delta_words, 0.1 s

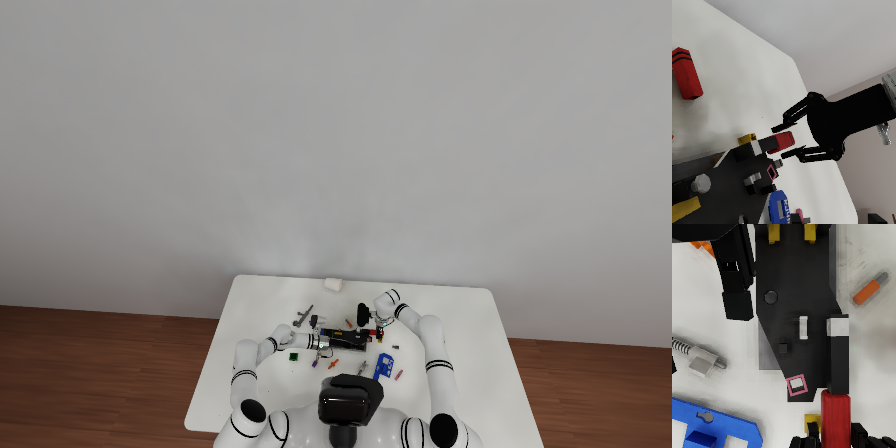R 190 1259 442, 2 100 0, 11 0 99, 30. L 88 1208 366, 91 41 -4, 36 -84 -41, 62. Camera 1338, 0 75 66, 100 0 0

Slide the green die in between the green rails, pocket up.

R right 1 up 19 away 1 tipaway 0 open 1
